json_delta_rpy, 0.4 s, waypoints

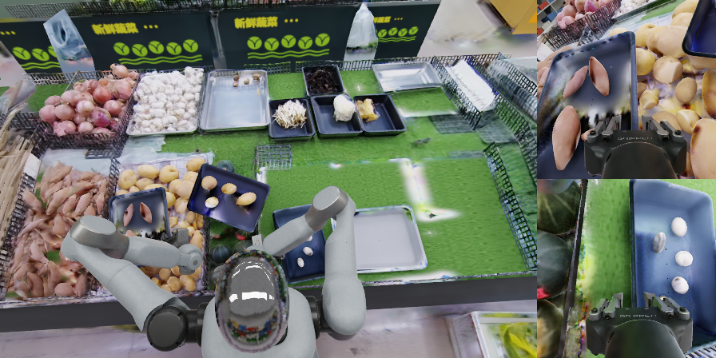R 336 -92 -28, 30 -35 -88, 4 -92 38, 36. L 442 397 60, 62 48 -62, 25 -87 -43, 36. Camera -128 -30 1363, 53 -2 -85, -6 -100 -1

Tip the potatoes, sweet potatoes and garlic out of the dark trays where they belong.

{"right": {"position": {"x": 7.0, "y": -13.0, "z": -26.8}, "rotation": {"roll": -0.2, "pitch": 0.2, "yaw": -0.2}}, "left": {"position": {"x": 11.7, "y": 16.9, "z": -23.1}, "rotation": {"roll": 0.5, "pitch": 0.0, "yaw": 0.0}, "grip": 0.35}}
